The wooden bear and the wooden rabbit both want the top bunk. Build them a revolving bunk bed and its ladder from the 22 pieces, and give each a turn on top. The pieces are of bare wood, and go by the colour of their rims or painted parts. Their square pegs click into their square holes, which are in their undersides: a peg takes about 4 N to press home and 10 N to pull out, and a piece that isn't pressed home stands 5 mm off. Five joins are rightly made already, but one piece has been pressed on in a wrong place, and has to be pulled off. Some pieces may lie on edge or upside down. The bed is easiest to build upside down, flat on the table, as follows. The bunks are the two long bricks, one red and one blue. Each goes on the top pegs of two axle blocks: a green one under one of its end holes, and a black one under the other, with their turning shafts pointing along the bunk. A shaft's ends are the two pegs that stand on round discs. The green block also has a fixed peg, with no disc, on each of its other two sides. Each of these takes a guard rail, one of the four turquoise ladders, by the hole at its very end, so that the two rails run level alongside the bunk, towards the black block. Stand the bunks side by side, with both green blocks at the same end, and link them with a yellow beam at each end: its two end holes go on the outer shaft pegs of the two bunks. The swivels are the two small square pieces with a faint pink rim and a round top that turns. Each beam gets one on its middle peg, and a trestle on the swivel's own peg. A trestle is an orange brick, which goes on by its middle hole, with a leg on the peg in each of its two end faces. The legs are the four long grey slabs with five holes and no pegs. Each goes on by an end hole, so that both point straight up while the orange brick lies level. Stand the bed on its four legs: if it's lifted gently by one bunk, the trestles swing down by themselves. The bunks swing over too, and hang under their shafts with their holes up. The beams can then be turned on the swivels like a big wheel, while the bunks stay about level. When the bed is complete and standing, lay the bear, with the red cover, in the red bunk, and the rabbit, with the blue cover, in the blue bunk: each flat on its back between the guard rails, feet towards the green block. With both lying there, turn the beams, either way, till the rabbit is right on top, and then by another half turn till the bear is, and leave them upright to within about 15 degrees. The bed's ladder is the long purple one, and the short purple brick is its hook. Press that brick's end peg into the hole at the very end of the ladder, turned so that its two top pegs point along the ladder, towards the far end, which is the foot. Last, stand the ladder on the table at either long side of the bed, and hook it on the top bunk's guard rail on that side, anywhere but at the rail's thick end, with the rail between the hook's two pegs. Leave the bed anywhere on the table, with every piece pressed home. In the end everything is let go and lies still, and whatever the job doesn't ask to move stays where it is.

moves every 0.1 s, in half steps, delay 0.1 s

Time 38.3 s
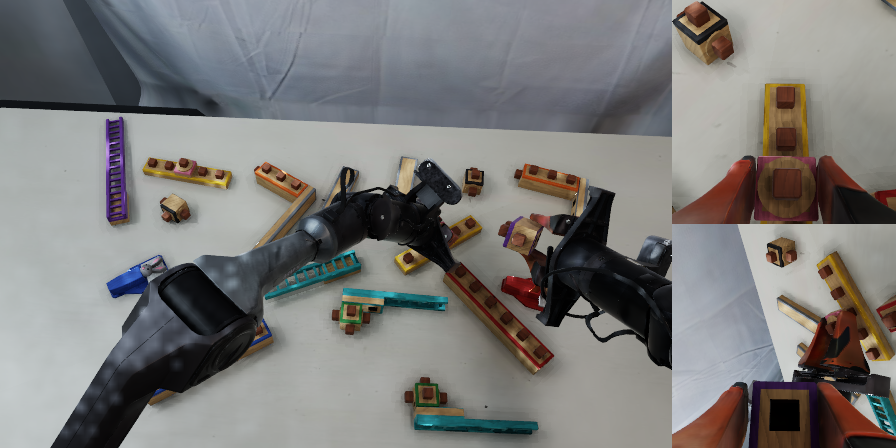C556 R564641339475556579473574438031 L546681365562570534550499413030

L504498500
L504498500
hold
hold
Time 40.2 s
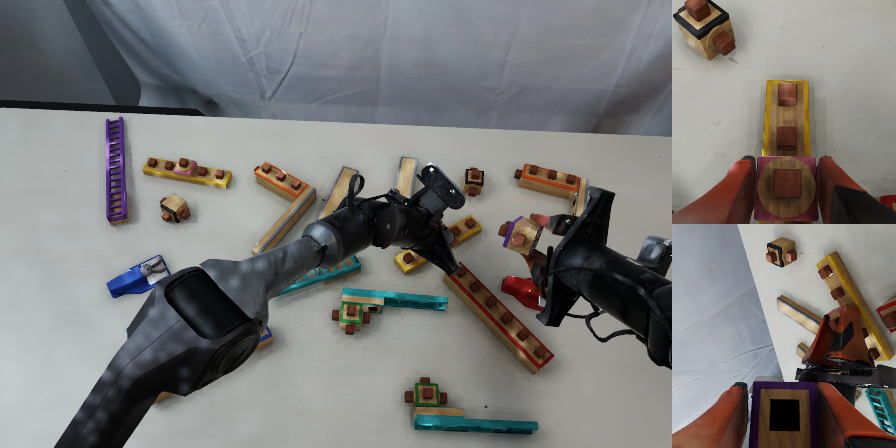C556 R564641339475556579473574438031 L546682365560571537552501414031

L500506502
hold
hold
hold
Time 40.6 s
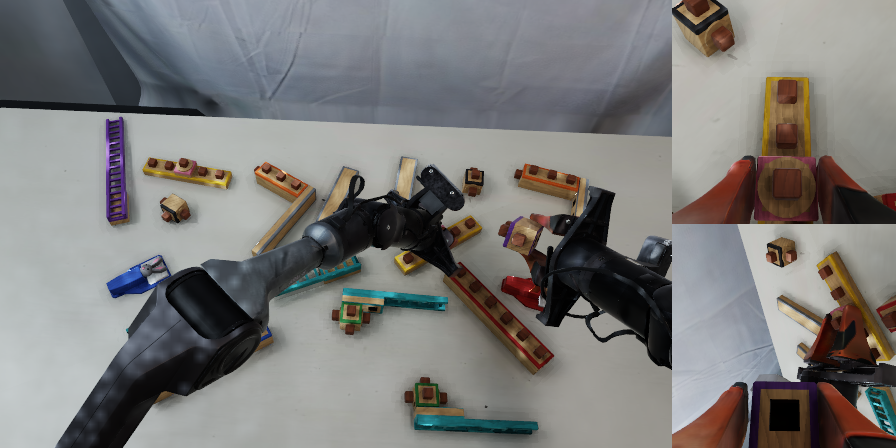C556 R564641339475556579473574438031 L546683365559571537552501414031

hold
hold
hold
L500506500
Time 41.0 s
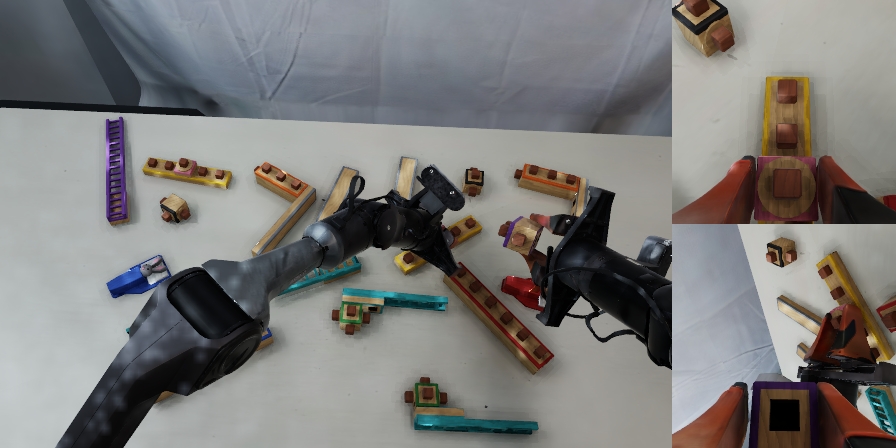C556 R564641339475556579473574438031 L546683365560571537552501414031

L498514498
L496528494496500502490
L491540488492500504490
L483566479488502509490
L479592471485502513490
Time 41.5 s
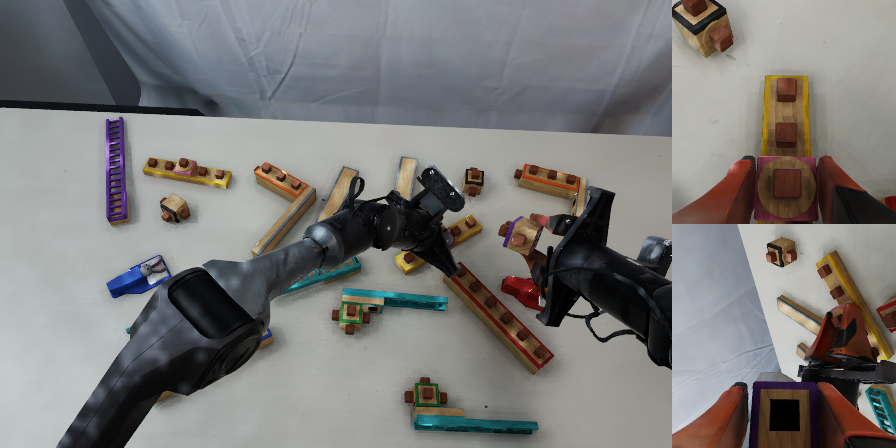C556 R564641339475556579473574438031 L546684365560571537551501414030

L474604467481502517490
L472612461475502523490
L472606463477504521490
L472602463479504519490
